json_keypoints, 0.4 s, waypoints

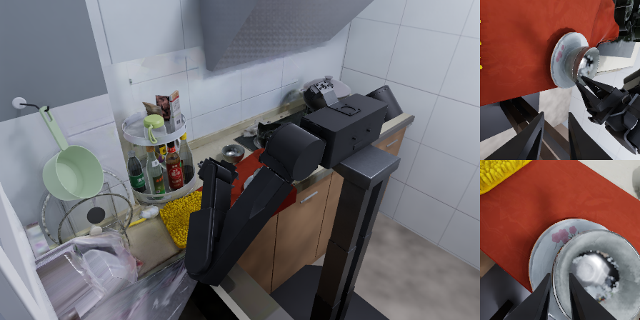R 267 24 90, 54 27 -80, 62 -77 15, 20. L 274 187 167, 13 -69 -71, 10 -70 71, 25. Camera -441 762 890, 63 -53 -56, -64 -76 0
{"right": {"points": [202.1, -9.2, 185.5, 254.1, 38.9, 86.6, 278.9, 8.2, 92.8]}, "left": {"points": [257.9, 270.6, 251.8, 276.1, 171.5, 182.8, 271.7, 203.4, 150.8]}}

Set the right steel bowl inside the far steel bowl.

{"right": {"points": [247.5, -26.7, 229.7, 297.3, 25.9, 131.3, 324.1, -10.8, 135.9]}, "left": {"points": [258.2, 270.8, 251.7, 276.0, 171.2, 183.2, 271.5, 203.4, 150.7]}}
